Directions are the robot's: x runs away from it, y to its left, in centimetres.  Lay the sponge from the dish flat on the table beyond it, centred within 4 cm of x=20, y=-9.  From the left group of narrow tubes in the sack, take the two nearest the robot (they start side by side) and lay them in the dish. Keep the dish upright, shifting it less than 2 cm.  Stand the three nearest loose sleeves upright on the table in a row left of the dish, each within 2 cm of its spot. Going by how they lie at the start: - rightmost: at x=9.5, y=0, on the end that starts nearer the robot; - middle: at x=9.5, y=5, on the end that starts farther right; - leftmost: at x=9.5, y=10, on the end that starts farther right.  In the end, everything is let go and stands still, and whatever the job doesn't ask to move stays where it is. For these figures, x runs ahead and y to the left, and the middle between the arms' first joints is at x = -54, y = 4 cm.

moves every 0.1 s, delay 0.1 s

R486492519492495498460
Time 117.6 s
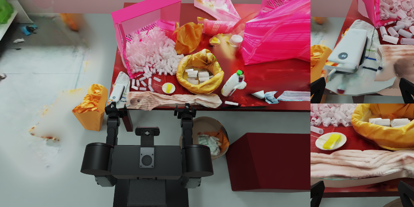C562 R553782396505535594600500495100e559780277 L436782400503535594600499498099e423780279

R472484537484490496460
R459469556487487495460
R457475554486487494466
R453494546481487494483
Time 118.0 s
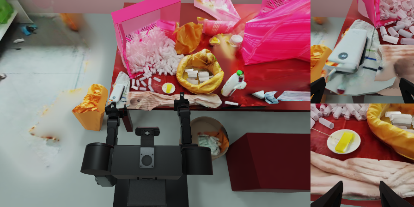C562 R541777411494559581599496510037e558778300 L436782400503535594600499498099e423780279

R450501545480487494495
R443501543481487495500
R442503538480487495500
R442510530480487496500
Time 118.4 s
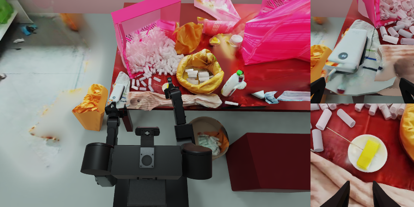C562 R526777425489577562596493526030e554769325 L436782400503535594600499498099e423780279

R442513525480488496500
R447518519481489496500e478458549
R450519517483490496500e479453546
R471523514489494494500
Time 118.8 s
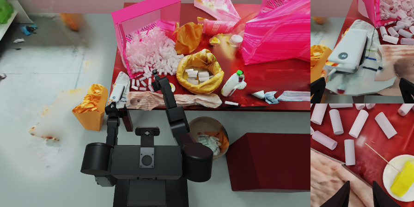C562 R502781436483592536590499544030e544754346 L436782400503535594600499498099e423780279

R481527510492497497500
R492522502495498498500
R498511499497499498500
R499499501
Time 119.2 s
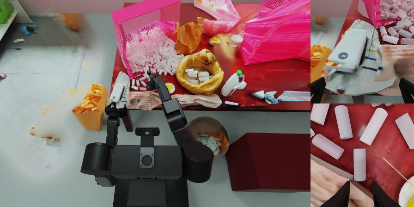C562 R498788438484594529589500546030e541746353 L436782400503535594600499498099e423780279

R499498502
R498497502
R499498502
R499498502
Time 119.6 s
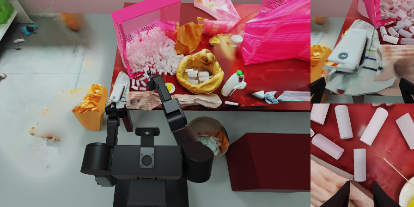C562 R498788438484594530588500547030e541746353 L436782400503535594600499498099e423780279

R499498501
hold
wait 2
R496508503
R494515506501500499500
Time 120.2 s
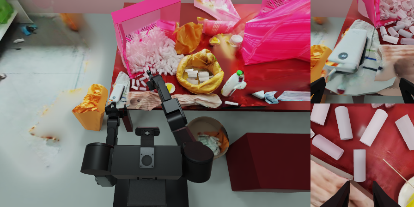C562 R497788439484594531588499547030e540746354 L436782400503535594600499498099e423780279

R495518503
R497518500498500497500
R500515502
R500512502
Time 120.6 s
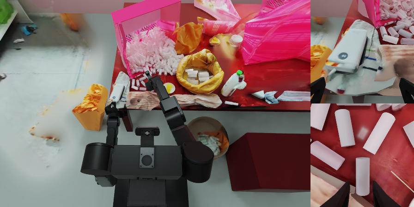C562 R495794441485594531588499547030e538742356 L436782400503535594600499498099e423780279

R499509501
R499510500
R500510500e500491506
R500510501e500489506
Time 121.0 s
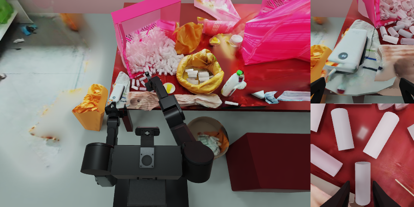C562 R494797442485594531589499547030e537740358 L436782400503535594600499498099e423780279

R504509502
R505507500
R502505498
R500502499
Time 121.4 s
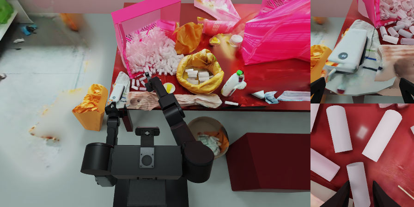C562 R494799443486594530588498547030e536737360 L436782400503535594600499498099e423780279

hold
hold
R500501499500500500495
R500501500500500500495
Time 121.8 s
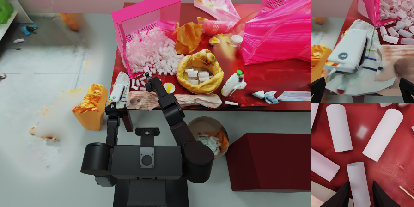C562 R494799442486594530588498547030e536736360 L436782400503535594600499498099e423780279

R500501500501499500495
R500501499500500500495
R500500499500500500495
R500500500500500500495
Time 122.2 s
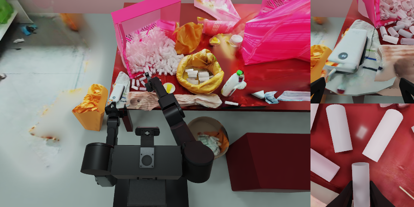C562 R494799443486594530588498547021e536736360 L436782400503535594600499498099e423780279

R501501500500500500495
R500501499500500500495
R500500500500500500508
hold
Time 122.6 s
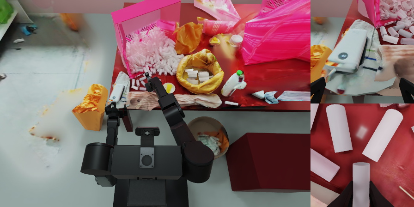C562 R494799443486594530588498547021e536736360 L436782400503535594600499498099e423780279

hold
hold
hold
hold
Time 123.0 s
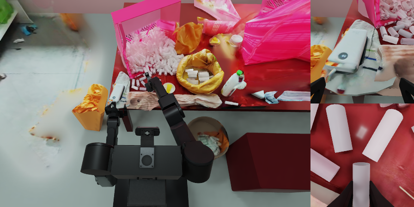C562 R494799443486594530588498547021e536737360 L436782400503535594600499498099e423780279

R501491499502494499500
R503482499504489498500
R503483502508482497500
R508490503509478495500
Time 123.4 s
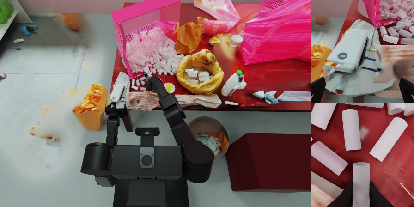C562 R493795442484594531581495558021e538738359 L436782400503535594600499498099e423780279

R511497502509476494500
R510498503509474493500
R510498505510474493500
R510494508510475493500
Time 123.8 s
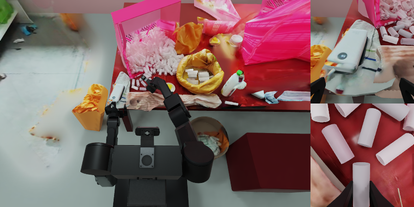C562 R493794441475590536548479585021e545735360 L436782400503535594600499498099e423780279

R511500508509478492500
R512510507508480492500
R510515503504486494500
R511515503501493495500
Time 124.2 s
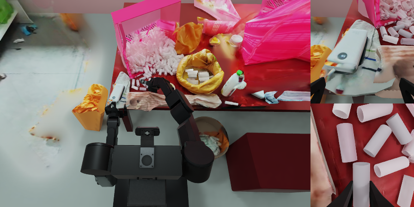C562 R495797443471588539519466592021e546729364 L436782400503535594600499498099e423780279

R507508503500498497500
R503501502
R500498502500500500514
R501498502
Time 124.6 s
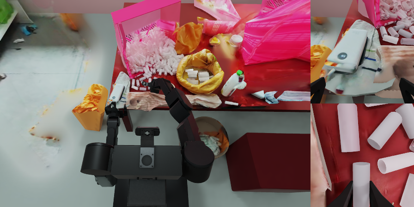C562 R496799443472588538517466592025e545726365 L436782400503535594600499498099e423780279

R501498502
R501497503501500499495
R500497502501500500495
R500498501500500500495
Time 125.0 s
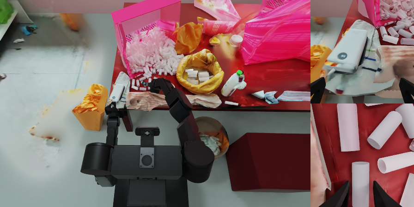C562 R497799443472588538516465592028e545726365 L436782400503535594600499498099e423780279

hold
R500498501
hold
hold
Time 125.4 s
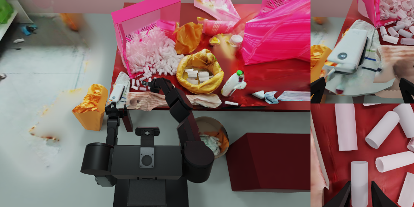C562 R497798444472588538516465592027e545726365 L436782400503535594600499498099e423780279

hold
hold
hold
hold
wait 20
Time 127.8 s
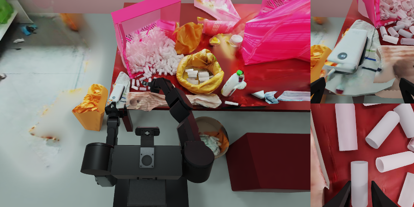C562 R497798444472588538516465592027e545726365 L436782400503535594600499498099e423780279

hold
hold
hold
hold
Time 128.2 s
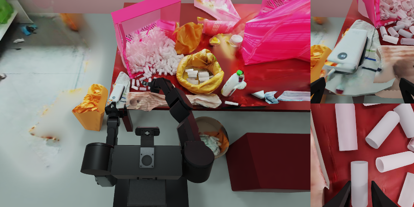C562 R497799444472588538516465592027e545726365 L436782400503535594600499498099e423780279

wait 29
R504489496500502500500
R508478492501503501500
R506472493504509509520
R511477493504517510520
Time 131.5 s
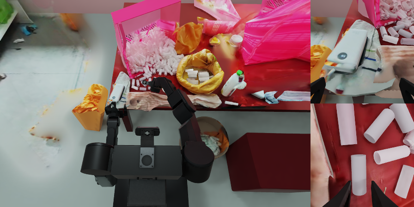C562 R500793442476589539521465591031e551731362 L436782400503535594600499498099e423780279

R509482491505522513512
R508482491506525515500
R511482491506527516500
R513482492506527515500
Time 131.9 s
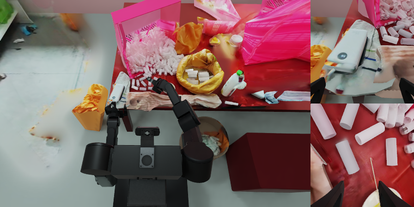C562 R506788440480582553557466575046e559747350 L436782400503535594600499498099e423780279

R514486491505527515500
R514488491505528514500
R514495489505528513500
R510499487506527514500
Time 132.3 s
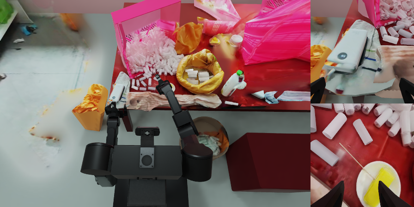C562 R516783438493575565588474539046e558760339 L436782400503535594600499498099e423780279

R513503487505527514500
R516505487504528514500
R517504488504529514500
R516503488504528514500
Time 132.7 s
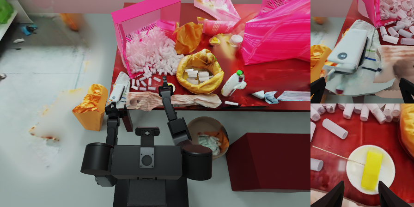C562 R525785433511570571599492491046e548768329 L436782400503535594600499498099e423780279

R508503492502516508500e489505493
R500502496501504502500e501501498
hold
hold
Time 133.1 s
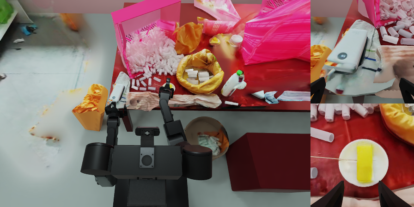C562 R526785431517569570597500477046e543770327 L436782400503535594600499498099e423780279

hold
hold
hold
hold
hold
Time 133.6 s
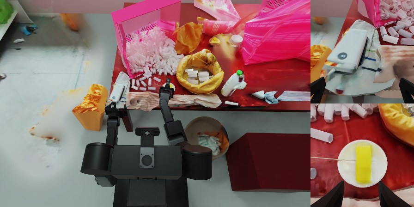C562 R526785431517569571597499477046e543770327 L436782400503535594600499498099e423780279

hold
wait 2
R503509505
R505516511499499501500
R507515509
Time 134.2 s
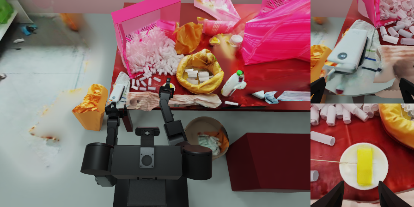C562 R525785432515567572598501478046e544769327 L436782400503535594600499498099e423780279

R510515510e510493511
R509508515e510491514
R508507515500500497500
R503508511
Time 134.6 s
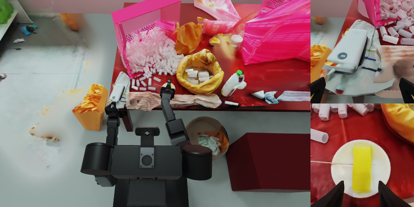C562 R528791435515568571598501478046e546768329 L436782400503535594600499498099e423780279

R501508508
R501506508
R500502508e505493511
R500502508e506492511
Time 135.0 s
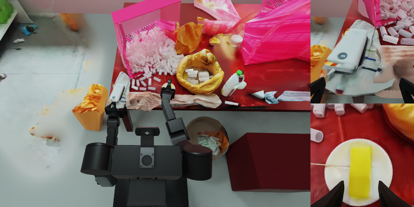C562 R528795436514569571598502478046e547767331 L436782400503535594600499498099e423780279

R503501509
R503504508
R501503506
R501500505
